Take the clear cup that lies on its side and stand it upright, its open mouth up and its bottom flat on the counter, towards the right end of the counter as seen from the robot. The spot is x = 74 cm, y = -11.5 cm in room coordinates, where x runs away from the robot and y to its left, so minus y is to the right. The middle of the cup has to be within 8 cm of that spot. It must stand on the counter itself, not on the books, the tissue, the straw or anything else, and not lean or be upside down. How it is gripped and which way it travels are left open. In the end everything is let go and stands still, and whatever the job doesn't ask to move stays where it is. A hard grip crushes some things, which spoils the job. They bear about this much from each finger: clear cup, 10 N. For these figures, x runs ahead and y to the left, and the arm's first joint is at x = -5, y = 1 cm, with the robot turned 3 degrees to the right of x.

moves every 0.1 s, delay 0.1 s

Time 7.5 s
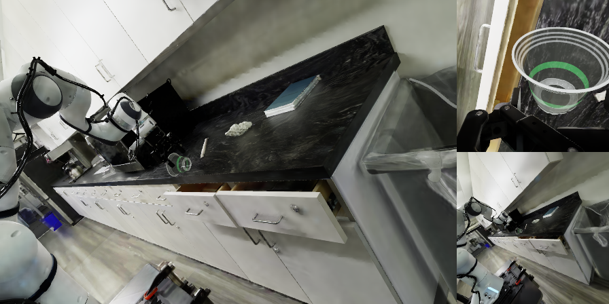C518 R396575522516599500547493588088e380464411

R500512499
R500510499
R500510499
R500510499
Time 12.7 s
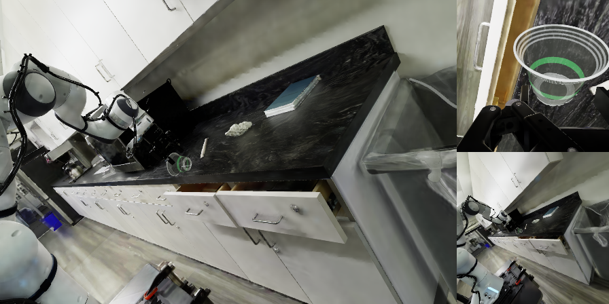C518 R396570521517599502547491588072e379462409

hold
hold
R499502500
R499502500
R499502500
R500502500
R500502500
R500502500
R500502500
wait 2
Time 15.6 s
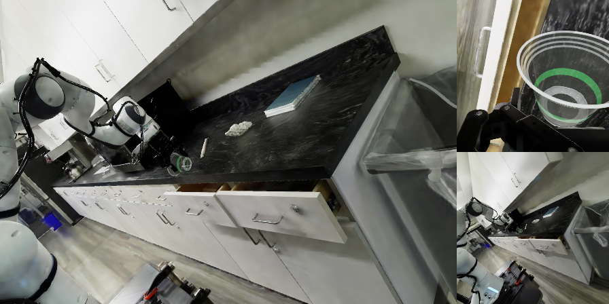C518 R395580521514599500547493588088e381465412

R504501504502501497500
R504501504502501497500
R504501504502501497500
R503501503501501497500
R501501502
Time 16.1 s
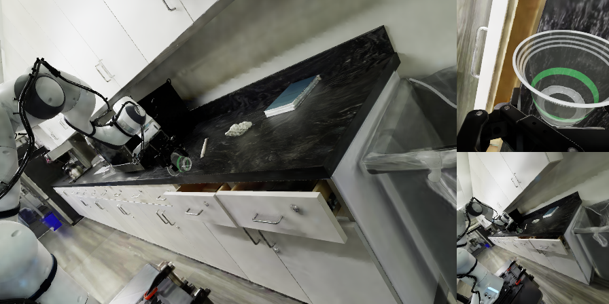C518 R396580522515599501547492588088e381465412

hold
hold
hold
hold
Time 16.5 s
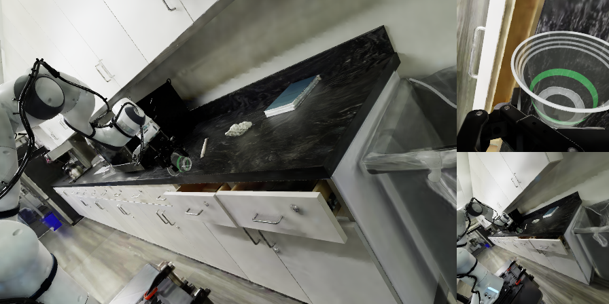C518 R396580522517599501547491588088e380465412

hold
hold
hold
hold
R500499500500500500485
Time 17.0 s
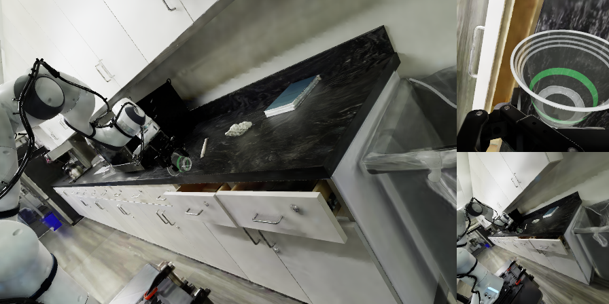C518 R396580522517599501547491588088e380465412

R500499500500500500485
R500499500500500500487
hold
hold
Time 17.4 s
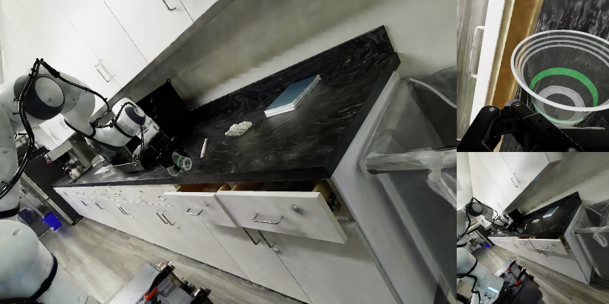C518 R396580522517599501547491588074e380465412

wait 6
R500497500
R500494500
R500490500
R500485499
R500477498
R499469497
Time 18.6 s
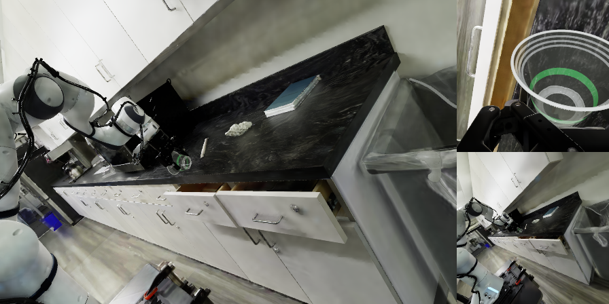C518 R397578523518598502548489587074e380464412

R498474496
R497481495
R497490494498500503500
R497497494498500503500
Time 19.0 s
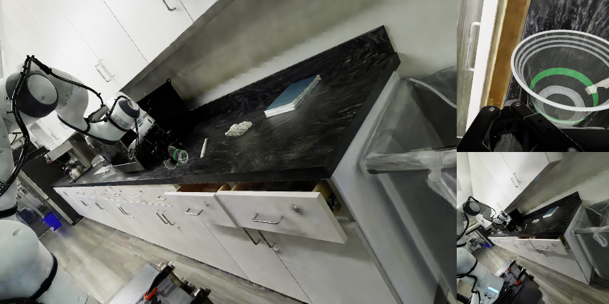C518 R397571523519598503548488587074e379463410

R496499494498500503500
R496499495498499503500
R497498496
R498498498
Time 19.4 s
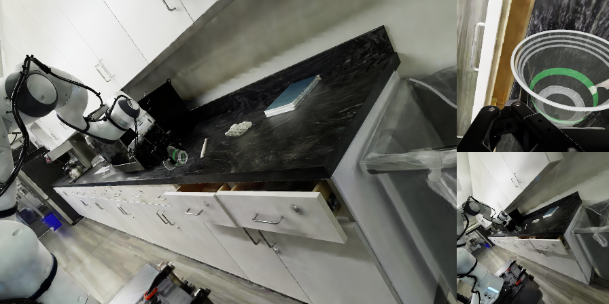C518 R397572522517598502548490587074e379462410

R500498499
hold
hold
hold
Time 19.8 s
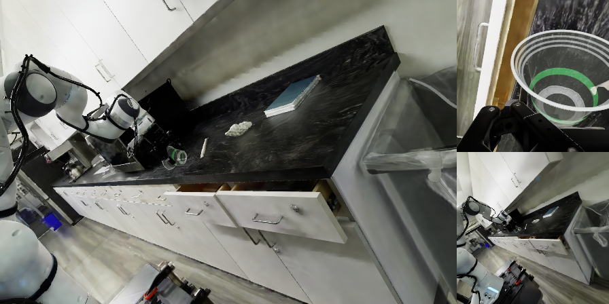C518 R396571522516599501547491588074e379462409

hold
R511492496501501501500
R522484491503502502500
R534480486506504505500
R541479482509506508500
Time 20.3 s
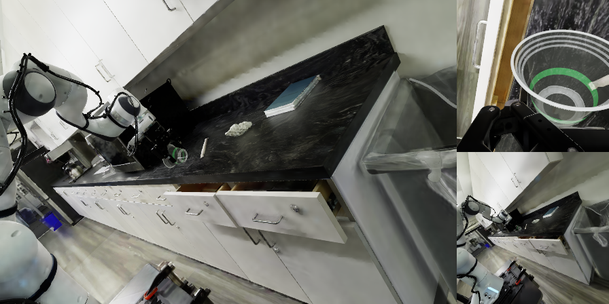C518 R401568521514599502549491587074e381460407

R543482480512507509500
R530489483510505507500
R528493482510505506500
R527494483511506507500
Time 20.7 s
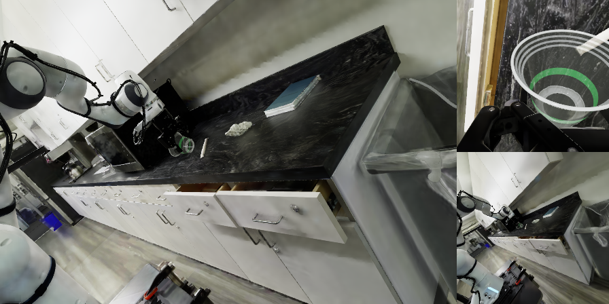C518 R414563516505599511556488582074e385456400

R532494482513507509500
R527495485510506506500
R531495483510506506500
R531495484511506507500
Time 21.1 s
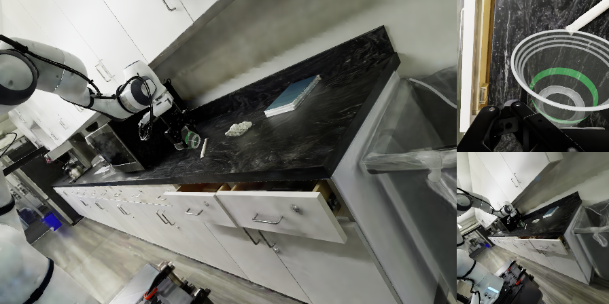C518 R424561512497598520562486577074e388454394

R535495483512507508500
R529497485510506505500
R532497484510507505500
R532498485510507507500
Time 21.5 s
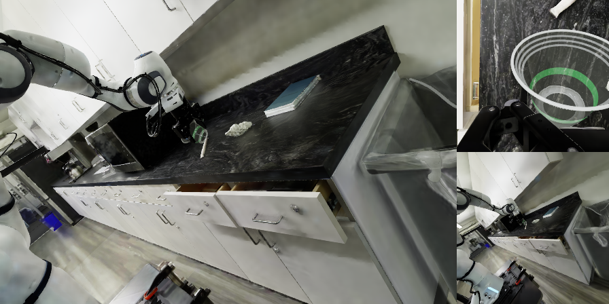C518 R434559508490595530568484572074e392453389

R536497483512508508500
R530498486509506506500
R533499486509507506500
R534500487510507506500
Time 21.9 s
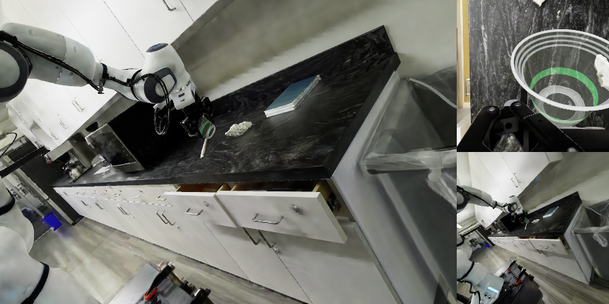C518 R443558504485591539573483566074e395453385

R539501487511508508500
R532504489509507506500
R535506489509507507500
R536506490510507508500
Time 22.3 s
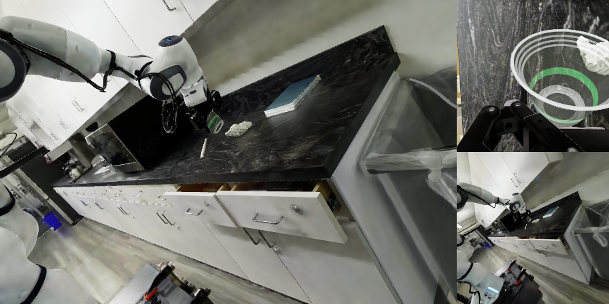C518 R453556499481585549578483560074e399453381

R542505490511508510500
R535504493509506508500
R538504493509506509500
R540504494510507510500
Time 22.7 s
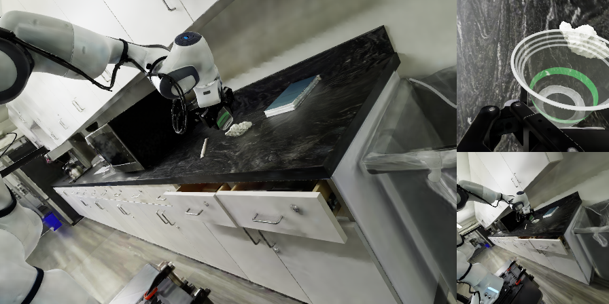C518 R464557494479578559584484552074e404456377

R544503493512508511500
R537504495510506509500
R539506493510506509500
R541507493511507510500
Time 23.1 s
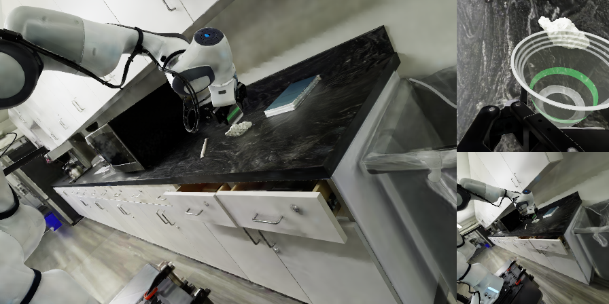C518 R474556490476570567588486545074e411460374

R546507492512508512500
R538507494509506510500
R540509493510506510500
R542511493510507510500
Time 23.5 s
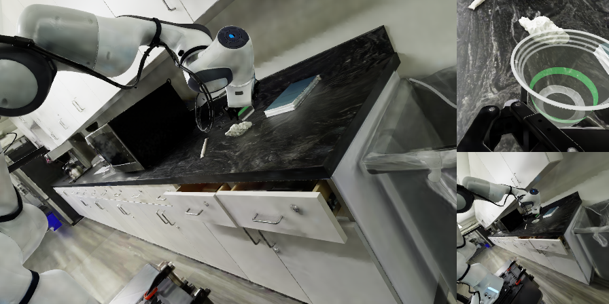C518 R484557486475561575592491539074e417465370

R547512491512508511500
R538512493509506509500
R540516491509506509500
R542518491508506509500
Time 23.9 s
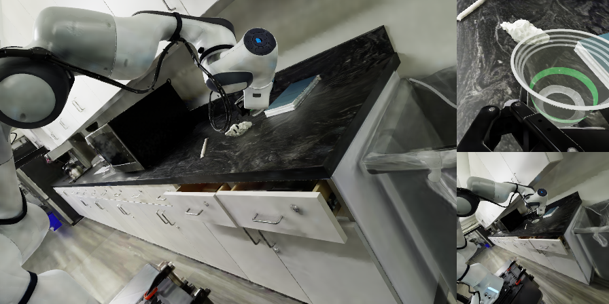C518 R495558482475551582594495533074e424472367

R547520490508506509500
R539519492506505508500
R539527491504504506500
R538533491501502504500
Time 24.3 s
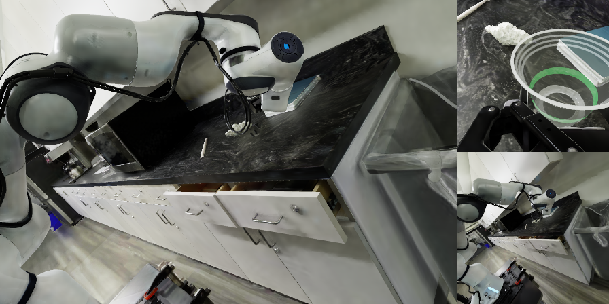C518 R505560479475543587596498528074e429480365

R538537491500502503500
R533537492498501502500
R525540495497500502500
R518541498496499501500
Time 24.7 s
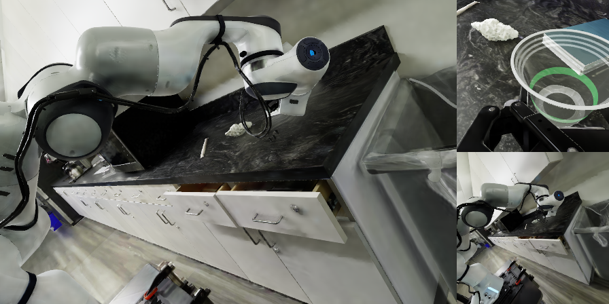C518 R514565476476539589596498526074e433489365

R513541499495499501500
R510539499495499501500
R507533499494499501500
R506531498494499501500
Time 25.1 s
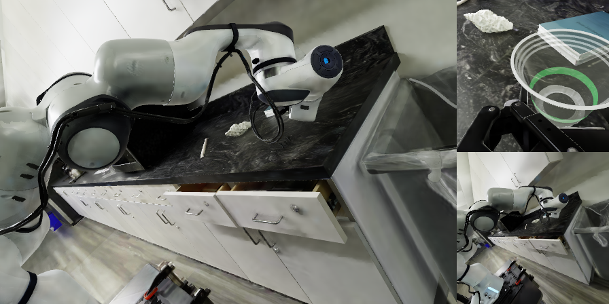C518 R516570476476538589596499526074e435494366

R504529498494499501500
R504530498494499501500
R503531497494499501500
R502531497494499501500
